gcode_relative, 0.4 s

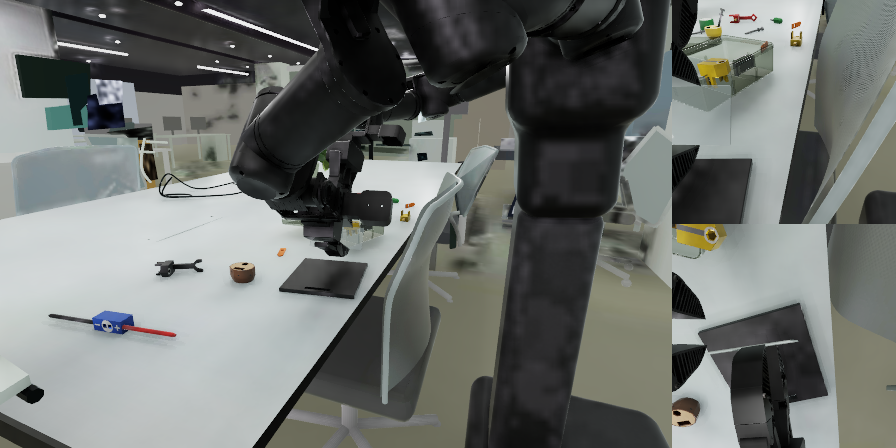R 394 116 110, 0 50 -87, 10 86 50, 19. L 353 172 67, 4 -83 -55, -7 55 -83, 44. Camera 89 833 297, 38 -89 -28, -92 -39 -1

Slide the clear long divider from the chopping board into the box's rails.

T1 G91 G1 X-0.7 Y11.8 Z-0.9 A0.1 B-1.6 C3.0 S17.6
T2 G91 G1 X0.2 Y-1.3 Z1.5 A-1.8 B-1.3 C-2.1 S38.8
